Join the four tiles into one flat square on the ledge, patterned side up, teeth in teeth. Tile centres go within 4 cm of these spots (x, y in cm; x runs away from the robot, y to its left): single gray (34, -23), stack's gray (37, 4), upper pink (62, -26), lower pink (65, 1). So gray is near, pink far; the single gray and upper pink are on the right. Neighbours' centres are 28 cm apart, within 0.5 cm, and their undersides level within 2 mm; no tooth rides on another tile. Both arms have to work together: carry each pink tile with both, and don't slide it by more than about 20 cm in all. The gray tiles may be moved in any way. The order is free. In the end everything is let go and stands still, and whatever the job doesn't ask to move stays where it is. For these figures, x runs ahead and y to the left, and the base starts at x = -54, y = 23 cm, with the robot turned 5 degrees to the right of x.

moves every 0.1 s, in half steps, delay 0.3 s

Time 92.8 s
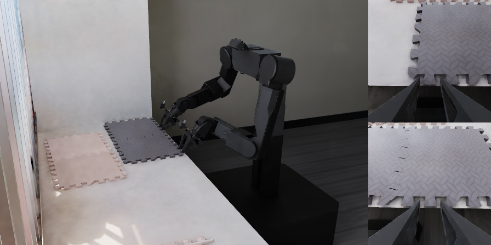C520 R466692768434571475465500594041e551642833 L494693692434571474464501593042e573673654

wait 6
R500498500500498500460 L501498498500500500460
R500498500500498500460 L501498498500500500460
R499498502500500500473 L500498500500500500473
R499498504500500500476 L500496500502500501476
R499498502500500500476 L500498500502500501476
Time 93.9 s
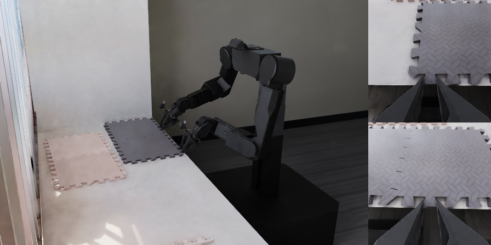C520 R466692768434570474464500593026e551642833 L495693692434571474464501593026e573673654

R499498502500500500476 L500498500500500500476
R503494493 L504492489501500496490
R505492482501500496490 L507482481502500494490
R510490457 L510484457
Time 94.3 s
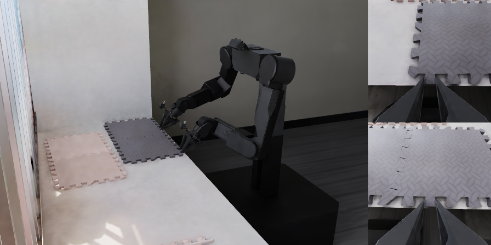C520 R466692768434570474464500593025e551642833 L495693692434571474464501593025e574673653

R511492436500496500490 L512488440499498502490
R517492416496494500490 L517490427501496503490
R519492411496494500490 L520488424e545496449
R514492435496496500490 L515490448e537498469
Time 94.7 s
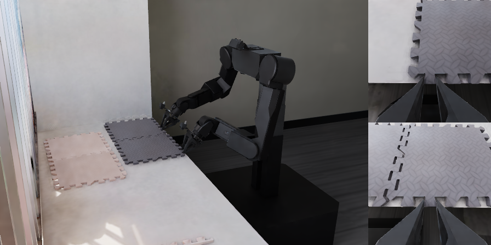C520 R467692764435572476464498593025e550644830 L498692686437573475464502593025e576673648

R514492435494496500490 L517490449502494501490
R515492433 L514490446
R513492438496496500490 L512490451
R510492444495494502490 L513490456500496504490
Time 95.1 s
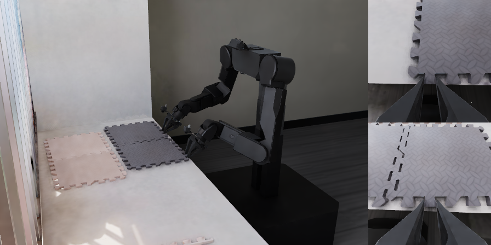C520 R470692753435572475463499593025e548651824 L501692675437573474463502593025e582672639

R509492452 L510490463502496505490
R510492457 L508488467
R507492471494498504490 L501490479497498507490
R503490482495498509490 L496494488498500512490
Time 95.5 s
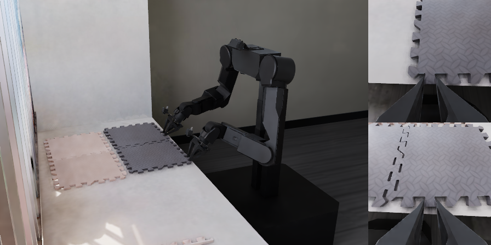C520 R471692745435571474462499592025e547655819 L504693667438573473462502593025e586671634

R504494484495498509490 L498496493498500512490
R505496491495498507490 L502496494496498509490e521504508
R499498497498500506490 L494494500500500506490
R493498495498502506490e510508491 L488494498500500506490
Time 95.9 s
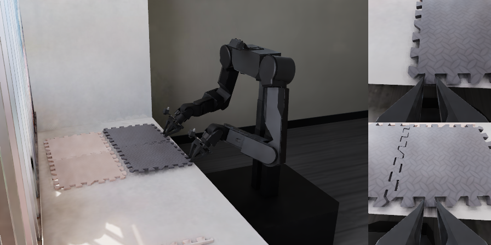C520 R472691740432568471461500592025e547657816 L505692663433569471461502592025e590670631

R484498492e501510485 L478492496
R482498491 L476494495
R476494495 L475492493
R473492492 L471492491
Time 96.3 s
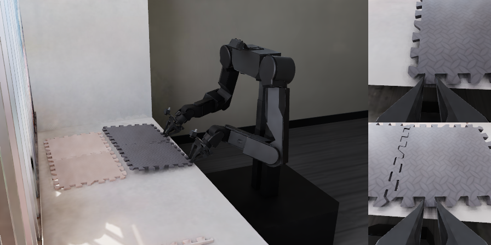C520 R472692739431566470461500592025e548658816 L505693662431566471462501592025e592670631

R475492493 L471492491
R477492493498500499490 L472492494500498500490
R477492493 L474492495
R480490497 L478490496
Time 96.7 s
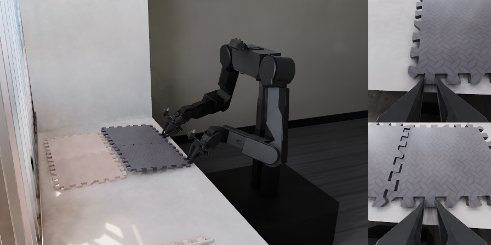C520 R469692738430565470460500592025e547659814 L502693661431566471462501592025e590670631

R487490499 L483492500
R492492499 L487492501
R492492499 L487492501
R492492499 L487492501
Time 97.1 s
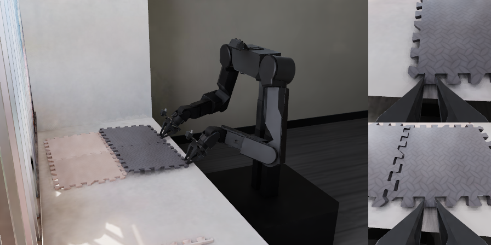C520 R467692737431566470460500592025e545659813 L501693660432567470461502592025e589670630

R492490499 L487490501
R494492498 L489492500
R496492499 L492490499
R499494497 L496492500
R499496497 L496492500
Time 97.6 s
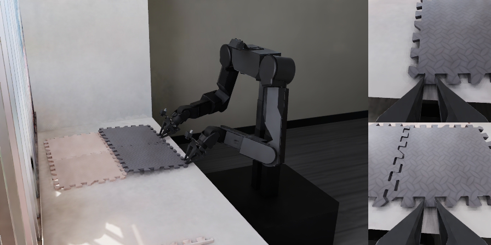C520 R466692737431566470460500592025e545659813 L500693660432567470461502592025e588670631

R499496497 L496494500
L497494501
L497496501
hold
hold
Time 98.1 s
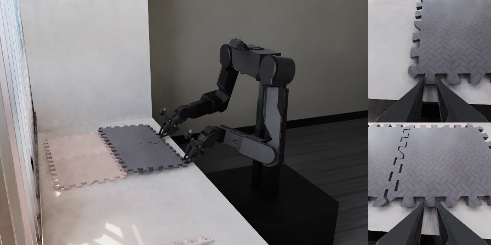C520 R466691737431565470460500592025e544660812 L499692660432567470461501592025e587670631

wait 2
R502498494504504495490 L499498497505500493490
R504498489506506489490 L499500497507500488490
R499494485503502493490 L496494494504500491490
R501496492502498494490 L500498496503500493490
R504500500504498495490 L502502501
R503500503 L502502505
R502502505 L501502509501500496490
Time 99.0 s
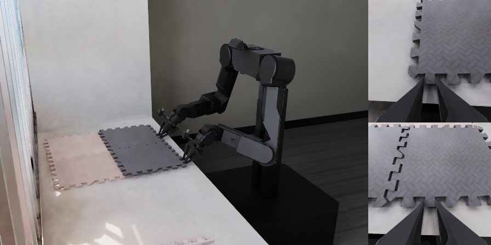C520 R466691736434570474464500593025e542661810 L498692660436572472461501592025e585669630

R502502507 L502502511
R501502509501498496490 L502502511
R502502511 L503506510
R499500513 L501504509500500496490
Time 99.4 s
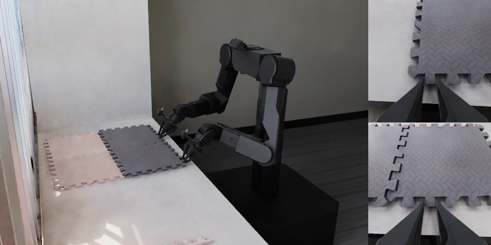C520 R465691736435571474464501593025e542661810 L497691661437573474461499592025e583669630

R499500515503500497490 L501504509
R498500516 L500506511
R498500516 L502506511
R498500516503500497490 L501504509497502497490
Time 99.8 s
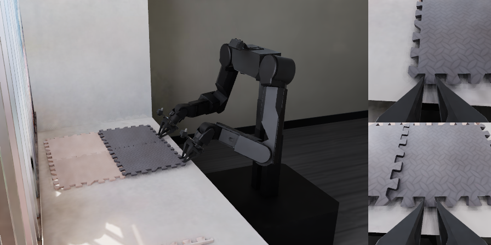C520 R465691736436572473463501593025e541660811 L497691662438574474460499592025e582669631

R498500516 L501504509
R496498516 L498502510499500497490
R495500518 L499504513
R497500514 L499502508
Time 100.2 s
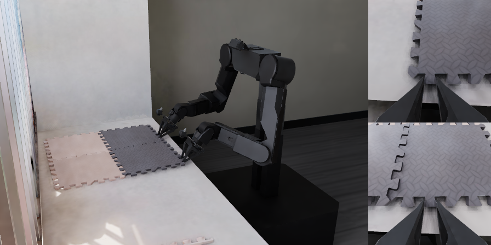C520 R465691738437573474463501593025e541659812 L496692663439575474460500592025e581669633

R500502511 L502502505
R501502509 L504502501
R501502509 L504502501
R501502509 L503502503
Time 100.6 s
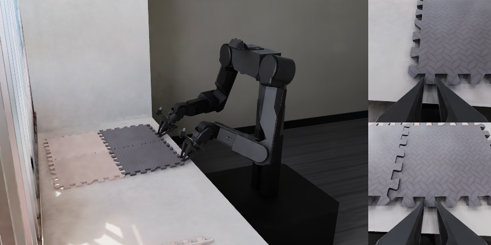C520 R464691739437573474463501593025e541659812 L496692664439575474460500592025e580669633

R501502509 L503502503
R502502507
R500502506
hold
hold
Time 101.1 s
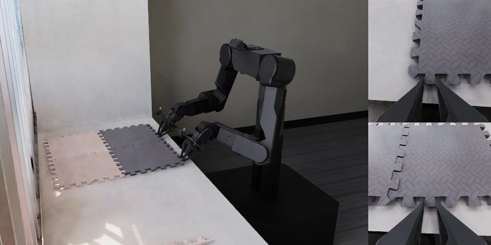C520 R464691740437573474463501593025e540658813 L496692664440575473460500592025e580669634

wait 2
R502500507501500498508 L500498506501502498508
R501498513 L499498513
R501498532 L496498533
R503498548501504498500 L494500549500504500500
R508500559 L493500557
R507500554 L495500552501504498500
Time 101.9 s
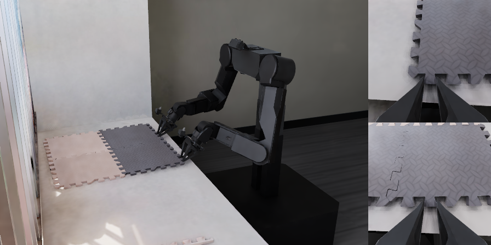C520 R464691741438574474462501593025e541657815 L496692666440575473460501592025e579670634

R508498552500502500500 L493502551
R506496552502504501500 L493502551501504498500
R508496546 L495502547
R507496537 L496502539e499508536
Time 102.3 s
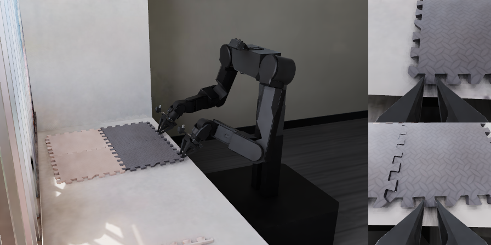C520 R463692753438575476465501594025e544652822 L495691676439575475462501593025e575671642

R508496531500502500500 L498502533501502498500e502506533
R507498515 L503504520
R510498508 L506506511
R506498511 L504506512
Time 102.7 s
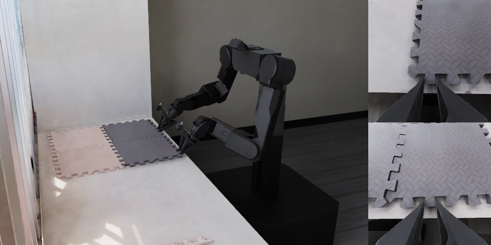C520 R463692762437574478467500594025e547648827 L493691685439575476464501593025e573672648

R502498507 L498508510
R496498500501500496500 L495508502501502496500
R495498492 L493506495
R489498489 L490506492
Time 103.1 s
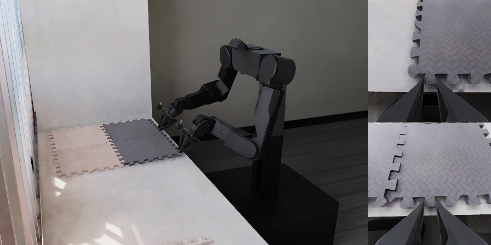C520 R464692764437574478467500595025e547647828 L492691687439575476464501593025e572672651

R483498487 L485504488501498496500
R488498487 L491502490
R494498487 L494500493
R500500489 L499502497
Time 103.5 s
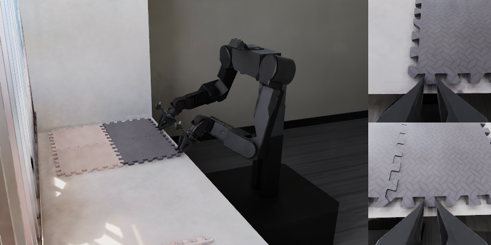C520 R462692764438575479468500595025e547646828 L491692687440576477466501594025e571672651

R500500489
R500500489
R500500489
R501498492
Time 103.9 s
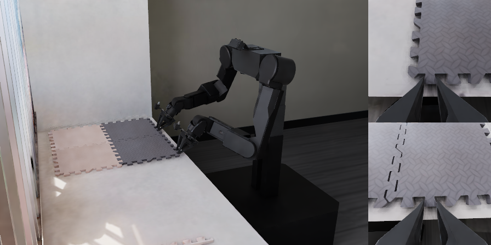C520 R461691764438575479468499595025e545647827 L490692686440577477465501594025e571672651

R502498494
R501498496
R501498496
R501498496
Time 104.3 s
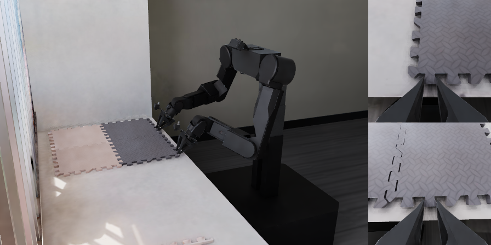C520 R461692763438575479467500595025e545647827 L490692686441577477464501593025e571672651

R501498496
R501498496
R501498496
R501498496
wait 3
R500496500501500498517 L500496500500500500518
R500494500501500498517 L500494500500500500518
R499482502499500502512 L502482501499500502512
R503472503 L502470501499500504500
R518450509498498506500 L514448508498502510500
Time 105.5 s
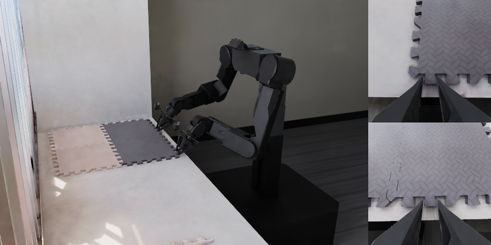C520 R461692763438576479467500594035e545647827 L490692686441577477464501593036e571672651

R530434516497498507500 L525428512498502512500
R551430528499498508500 L543426521499504513500
R560432527499496508500 L553430524499504513500e560522544
R552448520500496506500 L551454524500502506500e574528558
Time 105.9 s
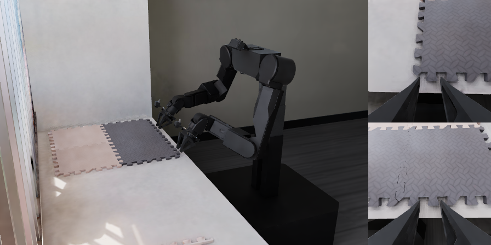C520 R463685762436574476467501594041e547645829 L493685686440575475464502593042e573673652

R535460515 L545478522508496501500
R517476511 L514478508502500505500
R509486510 L503482497e512502507
R505494510 L503490497e512502507
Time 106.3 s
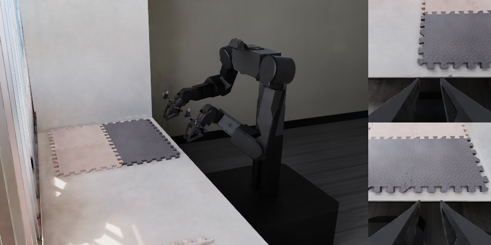C520 R472676766434571475465501594041e553639835 L501677690436573474465502594042e580676657

R503494508 L505496498
R503494508 L505496504
R503494510 L503494503
R503496508 L503494503
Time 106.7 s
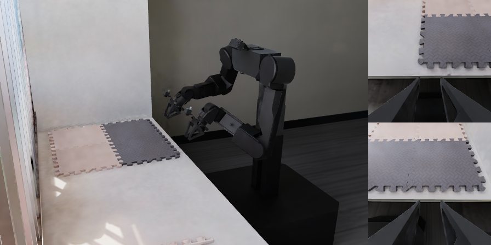C520 R473675766434571474465501594041e555638836 L502675690435571474465502594042e582676659

R505500504 L501496503
hold
hold
hold
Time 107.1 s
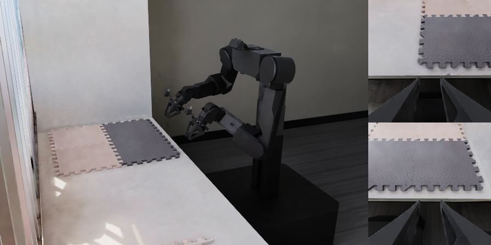C520 R473674767434571475465500594041e555637837 L502675691434571475465501594042e582676660

hold
hold
hold
hold
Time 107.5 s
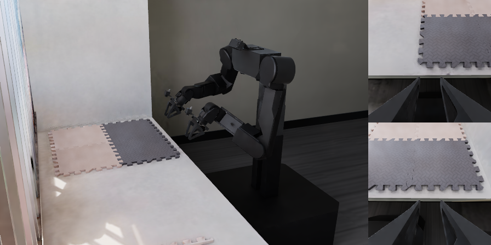C520 R473674767434571475465500594041e555637837 L502675691434571475465501594042e582676660

hold
hold
hold
hold
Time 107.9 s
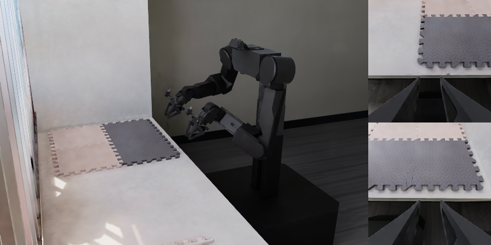C520 R473674767434571475465500594041e555637837 L502675691434571475465501594042e582676660

hold
hold
hold
hold
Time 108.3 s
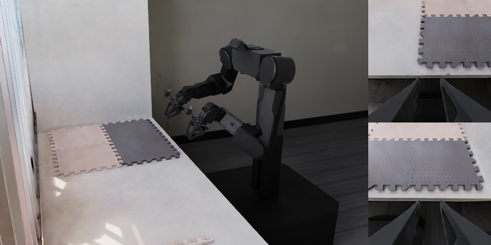C520 R473674767434571475465500594041e555637837 L502675691434571475465501594042e582676660

done
